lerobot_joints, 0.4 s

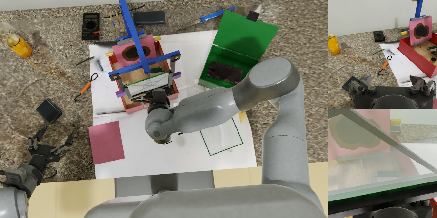R joints 12 73 -94 100 111 25 71, 508 1 23, 74 2 -67, 5 -100 3, 65. L joints 116 -70 -72 -137 -24 34 32, 298 329 174, 79 -21 -58, -26 -97 1, 89. Camera 129 1 1044, 24 -2 -97, -7 -100 0
{"right_j1.pos": 12.2, "right_j2.pos": 72.7, "right_j3.pos": -93.6, "right_j4.pos": 99.8, "right_j5.pos": 111.1, "right_j6.pos": 25.2, "right_j7.pos": 71.0, "right_grip.pos": 73, "left_j1.pos": 115.6, "left_j2.pos": -69.9, "left_j3.pos": -71.9, "left_j4.pos": -136.6, "left_j5.pos": -23.6, "left_j6.pos": 34.4, "left_j7.pos": 31.7, "left_grip.pos": 100}

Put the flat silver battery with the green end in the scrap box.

{"right_j1.pos": 12.8, "right_j2.pos": 72.9, "right_j3.pos": -95.1, "right_j4.pos": 103.0, "right_j5.pos": 106.6, "right_j6.pos": 29.1, "right_j7.pos": 74.7, "right_grip.pos": 27, "left_j1.pos": 115.6, "left_j2.pos": -69.9, "left_j3.pos": -71.9, "left_j4.pos": -136.6, "left_j5.pos": -23.6, "left_j6.pos": 34.4, "left_j7.pos": 31.7, "left_grip.pos": 100}
